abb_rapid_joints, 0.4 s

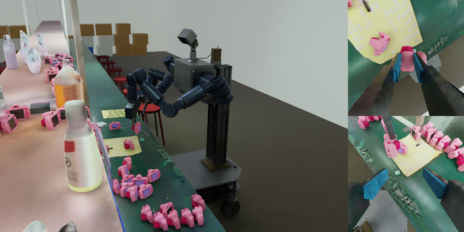R joints 145 -113 34 96 23 -100 -149, 472 29 174, 44 50 -74, 74 -67 -2, 63. L joints -147 -104 124 -76 -42 119 -23, 539 158 152, -7 -24 -97, -55 -80 24, 21. Torso joints 475. Base. Head 10 45. Camera 945 1905 847, -34 -88 -34, -93 36 0
T_ROB_R: MoveAbsJ [144.9,-113.0,34.1,96.1,22.7,-99.6,-148.7], vmax, fine, tool0;
T_ROB_R: g_MoveTo 62.7;
T_ROB_L: MoveAbsJ [-146.9,-103.8,124.5,-76.2,-41.6,119.3,-22.7], vmax, fine, tool0;
T_ROB_L: g_MoveTo 21.5;
Set_torso [474.9];
Set_base [0.0,0.0,0.0];
Set_head [10.0,44.9];

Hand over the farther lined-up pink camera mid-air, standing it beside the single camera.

T_ROB_R: MoveAbsJ [148.9,-112.9,30.6,92.2,28.4,-92.3,-149.7], vmax, fine, tool0;
T_ROB_R: g_MoveTo 61.8;
T_ROB_L: MoveAbsJ [-146.7,-107.4,125.8,-74.6,-41.2,117.4,-23.8], vmax, fine, tool0;
T_ROB_L: g_MoveTo 0.0;
Set_head [9.9,44.8];
